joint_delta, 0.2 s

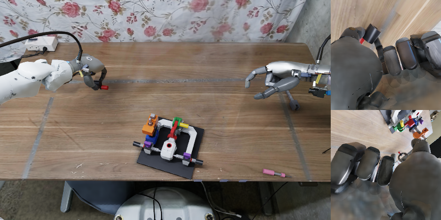R joints -40 -69 -13 -81 29 25 62, 493 -283 263, -32 66 -68, -95 -21 23, 44, tips -55 -127 240, -53 -181 241, -18 -133 140, 0 -134 138, 15 -145 126. L joints -33 50 122 -71 10 -8 4, 673 270 89, 7 14 -99, 98 -19 4, 22, tips -61 148 218, -61 179 218, -27 150 121, -12 153 121, 8 162 108. Camera 32 1 866, 55 -1 -84, -1 -100 0

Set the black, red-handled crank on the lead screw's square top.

R500500500500500500500502t500500500i500501500l500500500 L529481469663447321524478i500500500m500500500r500500500
